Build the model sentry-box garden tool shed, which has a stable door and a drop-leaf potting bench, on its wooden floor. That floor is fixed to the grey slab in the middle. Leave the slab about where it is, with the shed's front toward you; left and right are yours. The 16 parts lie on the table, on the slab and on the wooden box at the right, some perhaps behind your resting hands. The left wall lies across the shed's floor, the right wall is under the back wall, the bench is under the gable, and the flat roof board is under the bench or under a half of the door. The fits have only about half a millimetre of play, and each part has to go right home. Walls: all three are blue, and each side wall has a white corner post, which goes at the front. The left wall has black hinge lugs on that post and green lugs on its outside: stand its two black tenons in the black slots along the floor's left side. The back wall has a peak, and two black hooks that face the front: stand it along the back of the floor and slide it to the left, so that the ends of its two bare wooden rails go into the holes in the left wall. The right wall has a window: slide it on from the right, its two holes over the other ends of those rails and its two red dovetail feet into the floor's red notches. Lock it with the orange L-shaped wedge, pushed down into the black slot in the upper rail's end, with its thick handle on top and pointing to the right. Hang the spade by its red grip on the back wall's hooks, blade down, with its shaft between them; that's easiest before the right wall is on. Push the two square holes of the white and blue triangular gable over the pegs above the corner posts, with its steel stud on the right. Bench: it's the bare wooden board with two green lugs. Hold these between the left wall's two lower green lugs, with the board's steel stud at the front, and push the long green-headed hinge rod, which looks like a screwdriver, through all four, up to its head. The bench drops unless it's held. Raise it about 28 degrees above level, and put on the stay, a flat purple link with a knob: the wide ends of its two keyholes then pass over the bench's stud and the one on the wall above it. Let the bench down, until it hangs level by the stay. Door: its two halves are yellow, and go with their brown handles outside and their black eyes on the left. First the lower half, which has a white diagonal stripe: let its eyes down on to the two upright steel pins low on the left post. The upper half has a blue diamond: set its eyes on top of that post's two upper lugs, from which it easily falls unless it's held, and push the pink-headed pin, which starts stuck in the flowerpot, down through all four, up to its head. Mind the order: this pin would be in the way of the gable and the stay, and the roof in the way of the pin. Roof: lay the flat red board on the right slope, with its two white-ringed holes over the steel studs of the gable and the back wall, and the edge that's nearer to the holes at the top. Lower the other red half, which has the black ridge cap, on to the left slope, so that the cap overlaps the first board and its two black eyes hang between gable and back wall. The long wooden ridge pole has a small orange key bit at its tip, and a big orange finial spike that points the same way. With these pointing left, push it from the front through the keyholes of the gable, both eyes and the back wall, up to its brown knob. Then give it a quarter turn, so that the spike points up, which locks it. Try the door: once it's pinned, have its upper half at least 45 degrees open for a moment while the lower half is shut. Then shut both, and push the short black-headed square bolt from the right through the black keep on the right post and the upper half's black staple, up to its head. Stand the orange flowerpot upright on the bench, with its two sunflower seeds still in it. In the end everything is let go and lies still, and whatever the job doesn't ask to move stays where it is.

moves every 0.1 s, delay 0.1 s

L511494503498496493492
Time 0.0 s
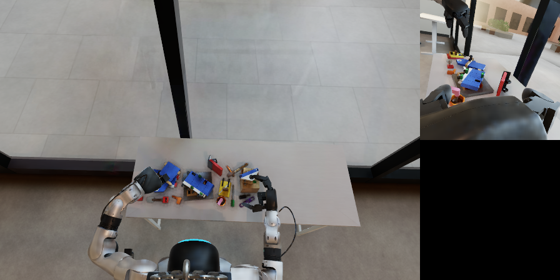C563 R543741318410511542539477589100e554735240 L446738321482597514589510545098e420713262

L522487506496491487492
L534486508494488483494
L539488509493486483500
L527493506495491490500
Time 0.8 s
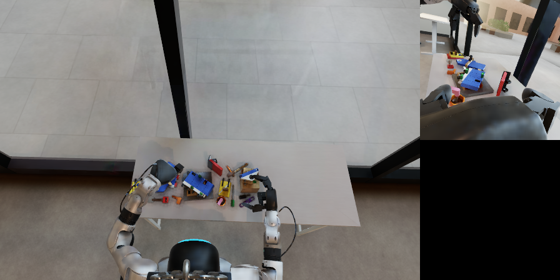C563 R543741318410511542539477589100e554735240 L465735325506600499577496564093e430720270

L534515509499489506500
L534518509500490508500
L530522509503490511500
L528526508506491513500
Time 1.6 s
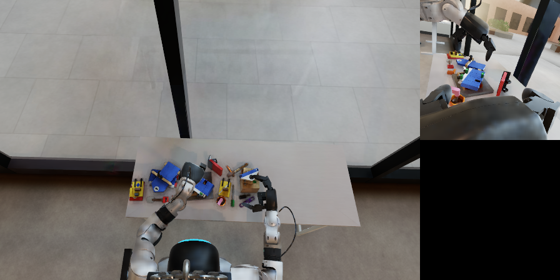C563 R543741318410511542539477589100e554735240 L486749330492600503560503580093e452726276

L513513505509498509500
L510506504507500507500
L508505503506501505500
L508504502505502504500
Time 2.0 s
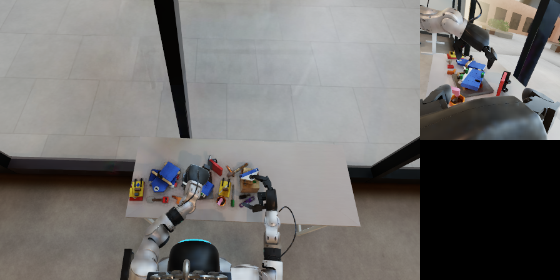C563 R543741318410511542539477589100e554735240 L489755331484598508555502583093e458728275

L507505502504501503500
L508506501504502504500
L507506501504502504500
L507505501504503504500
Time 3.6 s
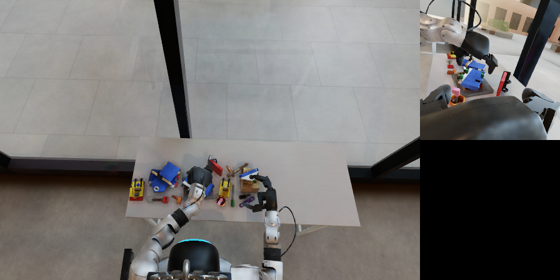C563 R543741318410511542539477589100e554735240 L491759332479597514556500583093e462728275

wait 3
L498505501
L497509502
L497510502
L496511501
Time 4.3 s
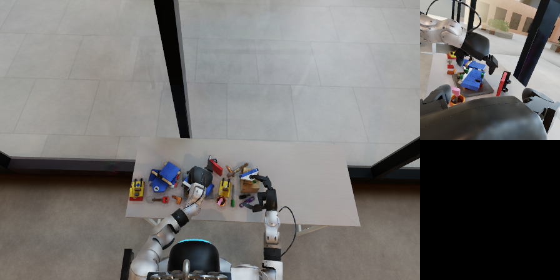C563 R543741318410511542539477589100e554735240 L491760333479596515557499582093e462728275

L496510501
Re500500500 L497508500e500500500
L497508499
L497508500
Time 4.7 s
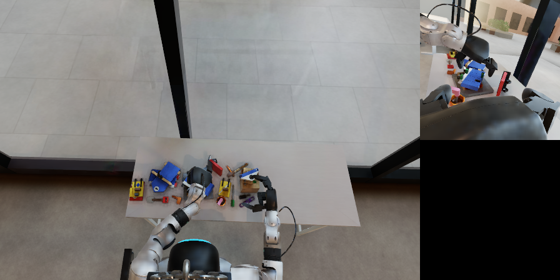C563 R543741318410511542539477589100e554735240 L490762333479597515556500583093e463728275

L497509501
L497507500
L498504500
L499502500
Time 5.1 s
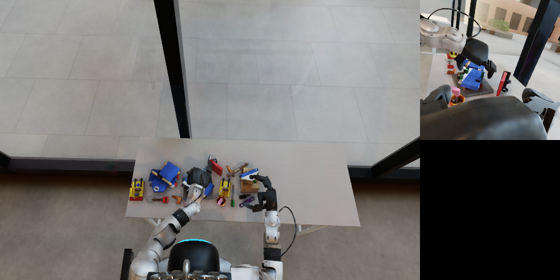C563 R543741318410511542539477589100e554735240 L490764334479597515557500582093e463728275

L499502500
L499502500
hold
L499501500500500499460
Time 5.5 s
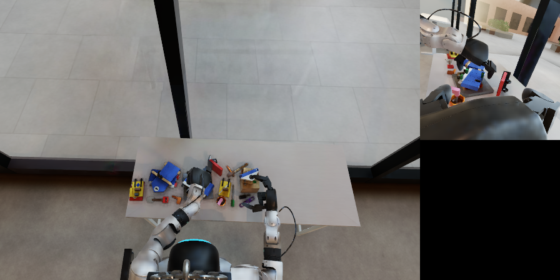C563 R543741318410511542539477589100e554735240 L490765334479597515556500583093e463728275

L499500500500500500460
L500500499500500500460
L500500499500500500460
L500500499500500500460
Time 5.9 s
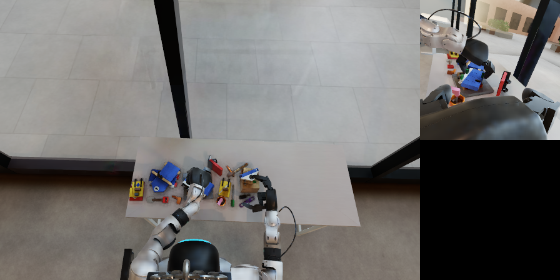C563 R543741318410511542539477589100e554735240 L490765334479597514556500583067e463728275

L500500500500500500460
L500501500500500500460
L500501500
L500501500
hold
L500500499
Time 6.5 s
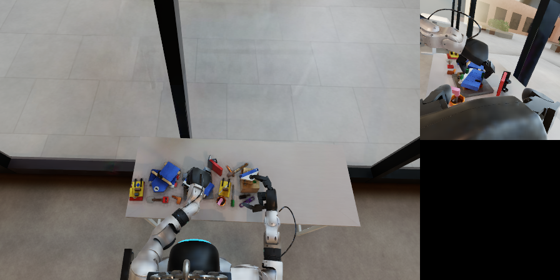C563 R543741318410511542539477589100e554735240 L490765334479597515556500583067e463728275

L500496500
L500491500
L500483500
L501476501
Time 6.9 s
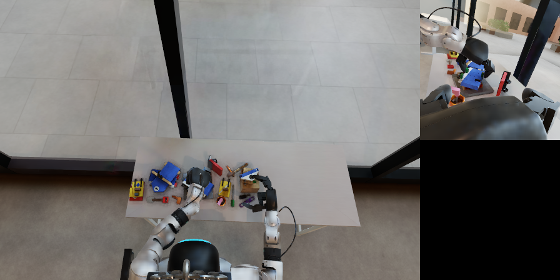C563 R543741318410511542539477589100e554735240 L489763333479597513556500583067e462728275

L502481501
L502488501
L501494502
L501496502
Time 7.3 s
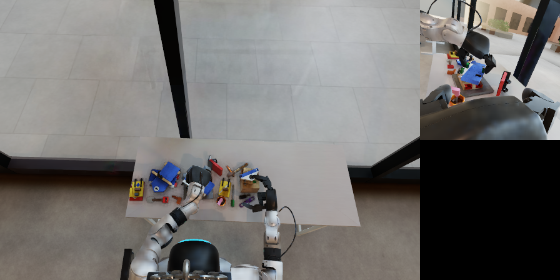C563 R543741318410511542539477589100e554735240 L490759333480597513556500583067e460727275

L500496502
L499496502
L500497502
L501498501
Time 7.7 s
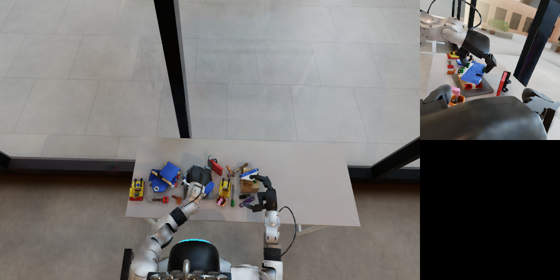C563 R543741318410511542539477589100e554735240 L490758333480597514556500583067e460727276

hold
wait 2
L489495499499497493490
L479490498497495485490
L476487497495494479490
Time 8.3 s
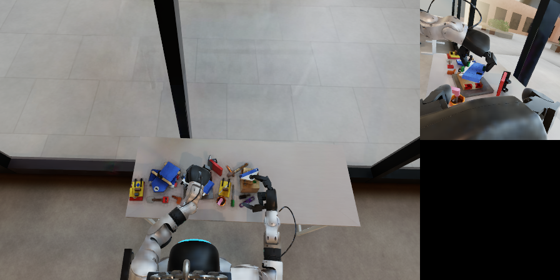C563 R543741318410511542539477589100e554735240 L487757334482597514555498584067e458728275

L481487496494494477490
L484488496494494477490
L484489496494494476490
L485490496494494477490
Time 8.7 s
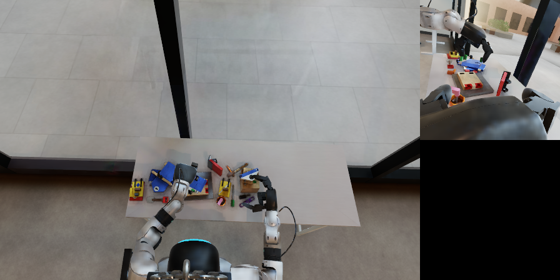C563 R543741318410511542539477589100e554735240 L480753333505600507547491588067e450729272

L486490497494493477490
L488491497494493477490
L488492497494493477490
L489493496494493477490
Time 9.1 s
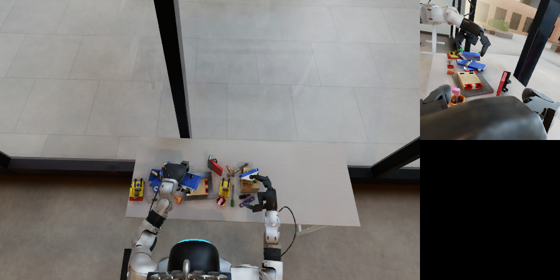C563 R543741318410511542539477589100e554735240 L474751332530595502536487592067e446730270

L491494496494494477490
L493495496494494477490
L494495497494494477490
L496496496494493477490
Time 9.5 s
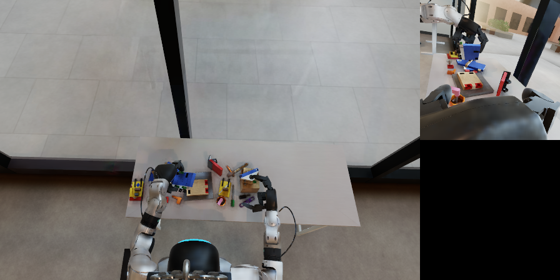C563 R543741318410511542539477589100e554735240 L471749331552585500524486596067e445732267

L498497496495493477490
L499499496494493477490
L500499497495494478490
L502501497495494478490
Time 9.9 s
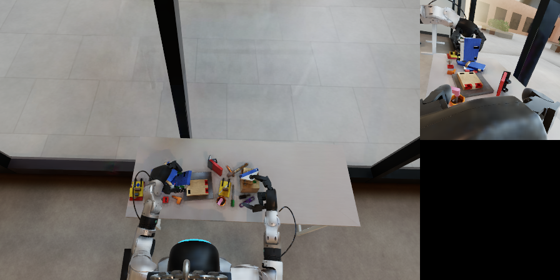C563 R543741318410511542539477589100e554735240 L470748330572569500512487598066e446733265

L503503496494494478490
L506504496494493477490
L507505496494493477490
L508506496494494479490
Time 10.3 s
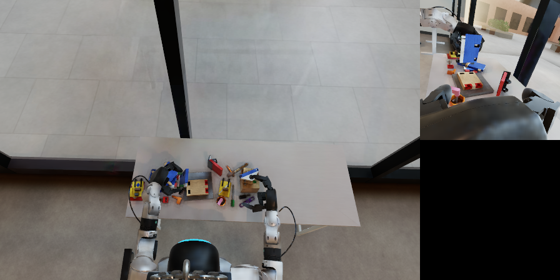C563 R543741318410511542539477589100e554735240 L472749330587549503501492600066e449735263

L508506496495495482490
L508505496496496485490
L507506497498498490490
L506508497499499493490
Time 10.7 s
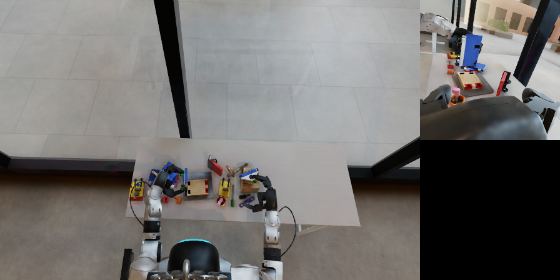C563 R543741318410511542539477589100e554735240 L474751329594532507493498600066e452736262

L506509497499500495490
L506507497499501496490
L504504497
L503502498
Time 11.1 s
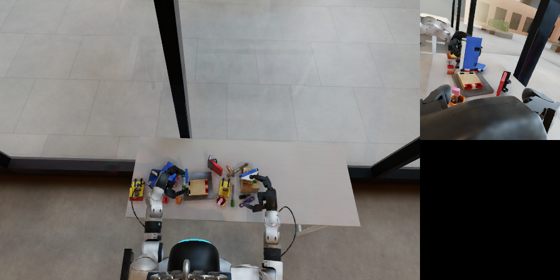C563 R543741318410511542539477589100e554735240 L475753329596528508492499600066e453737261

L503501498
L503501498
L503500498
L502500498
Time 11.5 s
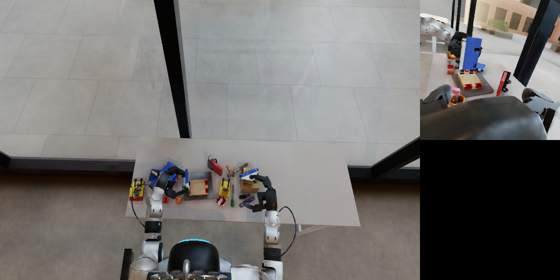C563 R543741318410511542539477589100e554735240 L475753329596527508492499600066e453737261

L502501498
hold
hold
hold
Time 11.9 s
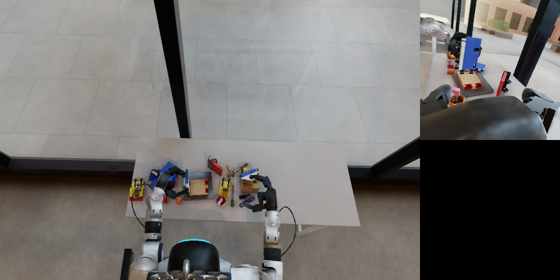C563 R543741318410511542539477589100e554735240 L476753328596526508492500600066e453737261

hold
hold
L500499500500499499490
L501498501501499498490
L501498501
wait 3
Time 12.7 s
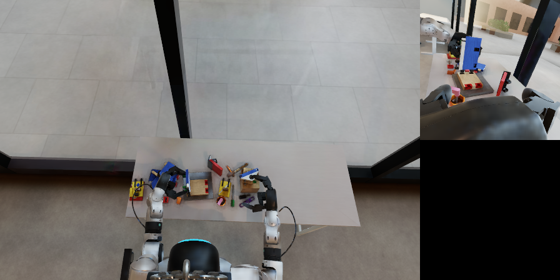C563 R543741318410511542539477589100e554735240 L476753328596525508492499600066e453737261

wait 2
L499500501
L499501501
hold
L499501501
L500502501
L500504500
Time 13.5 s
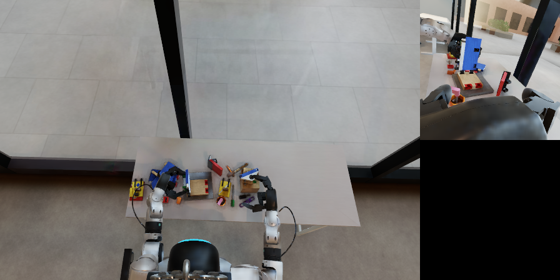C563 R543741318410511542539477589100e554735240 L476754328597525508492499600066e453737261

L500505500
L500505500
L500506500
L499506500
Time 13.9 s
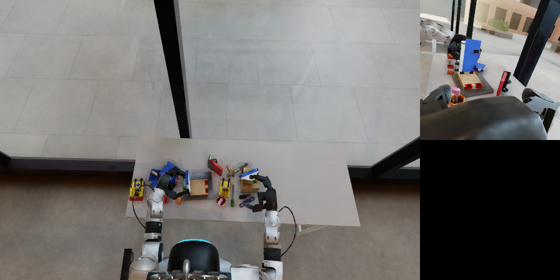C563 R543741318410511542539477589100e554735240 L476755328597525508492499600066e453737261

L500506500
L500506500
L500506501
L500505500
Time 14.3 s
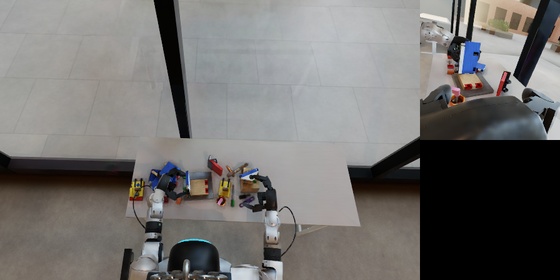C563 R543741318410511542539477589100e554735240 L476757328597525508492499600066e453737261

L499504500
L499503500
L500503500
L500503500
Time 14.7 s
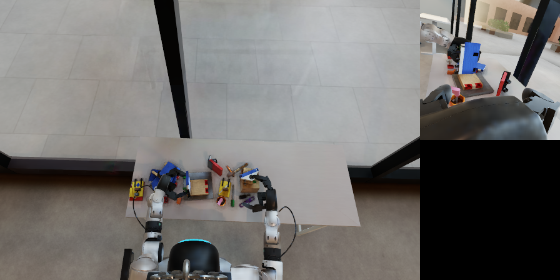C563 R543741318410511542539477589100e554735240 L476758328597524508492498600066e453737261

L499503500
L500503500
L500503500
L499503500
L500503500
L500502500499499501520
L500501500499499501520
L500501500499499501517
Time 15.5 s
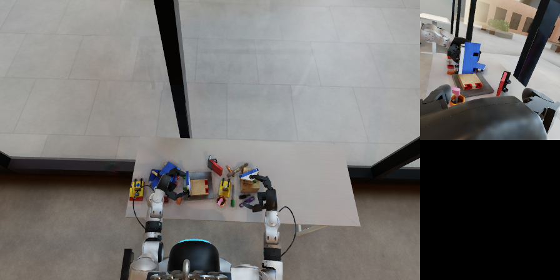C563 R543741318410511542539477589100e554735240 L476758328597524508492498600068e453737261

L500500500499500501511
L500501499499501501508
L500501499500501501506
L498499499500501501505
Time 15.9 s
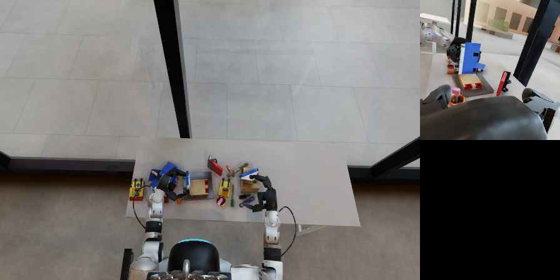C563 R543741318410511542539477589100e554735240 L476758329597524509491499600076e453737261

L494498499500500500505
L491497499500500500505
L490498499500500500505
L490498499
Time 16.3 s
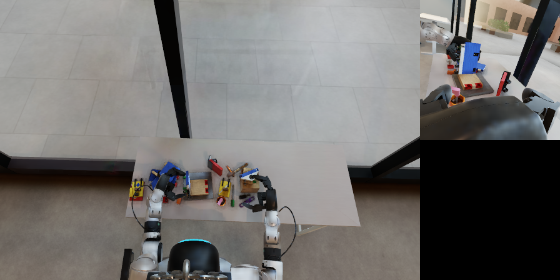C563 R543741318410511542539477589100e554735240 L475757328597525508492498600077e452737261

L491498498
L491498498
L490498499
L490498499
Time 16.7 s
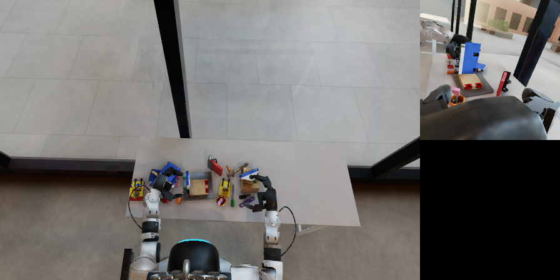C563 R543741318410511542539477589100e554735240 L472756328596525508493498600077e451737261

L493499499
L496500499
L498500499
L498500499
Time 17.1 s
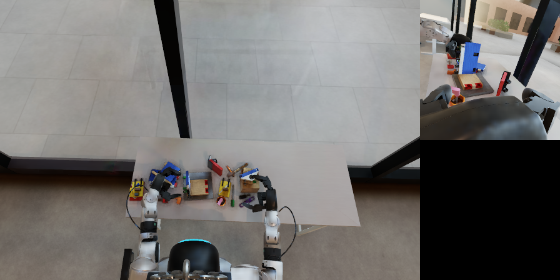C563 R543741318410511542539477589100e554735240 L470756328596525508492498600077e450737261

L498500500
hold
hold
hold
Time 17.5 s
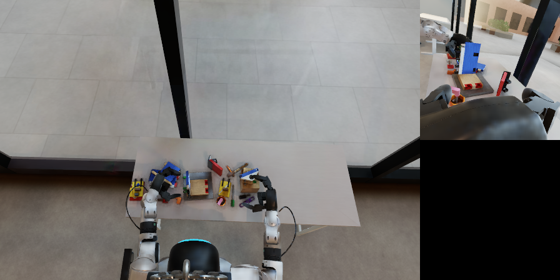C563 R543741318410511542539477589100e554735240 L470756328597525508492499600077e450737261

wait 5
L486498500498495504510
L472495501495490508510
L463494501494486512509
L463495502492484514507
L466498502492483514506
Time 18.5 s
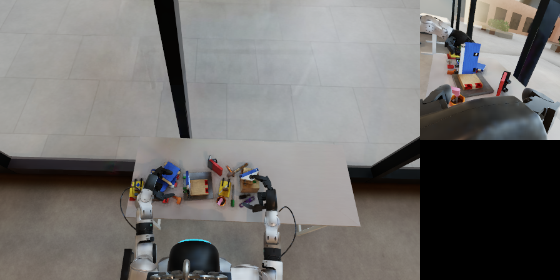C563 R543741318410511542539477589100e554735240 L461754328593533517481503598082e448736260

L467500502491482515505
L471501502492481515505
L473502502492481516500
L483501502495488511500
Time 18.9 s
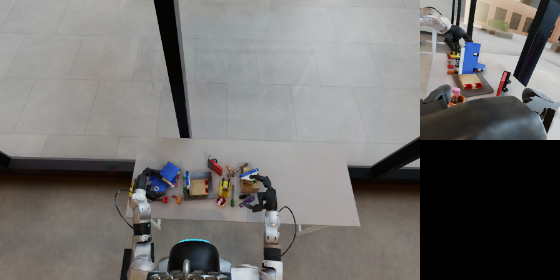C563 R543741318410511542539477589100e554735240 L450754329581550531460509591084e446736260

L486502502495489511500
L486503502495487512500
L488503502496489511500
L490504501495489511500
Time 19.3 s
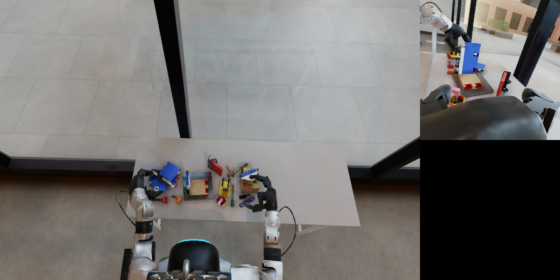C563 R543741318410511542539477589100e554735240 L446755329570561538446509584084e447735262

L492504502495489511500
L492506501494488511500
L494507501495489510500
L495508501495490510500
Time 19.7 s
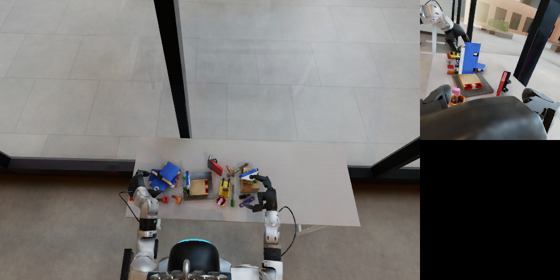C563 R543741318410511542539477589100e554735240 L444757330558570542436508576084e449735264

L497508502495490511500
L496507501495491510500
L497504500497495507500
L497502500499498504500
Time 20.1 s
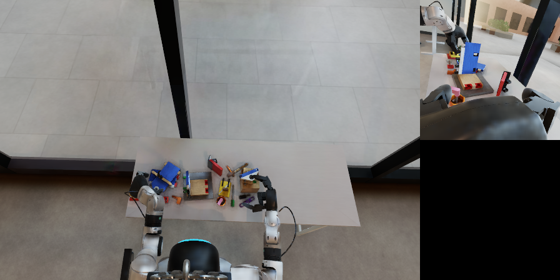C563 R543741318410511542539477589100e554735240 L443759330547577544427506568084e453734267

L498499501500500503500
hold
hold
hold
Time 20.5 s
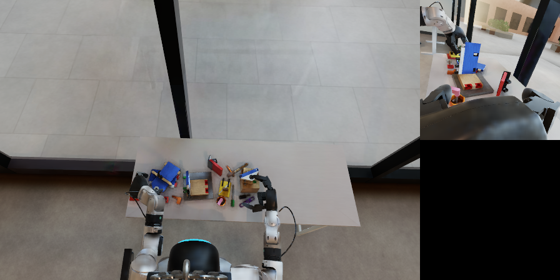C563 R543741318410511542539477589100e554735240 L443760330546577543427506568084e453734267

hold
hold
hold
hold
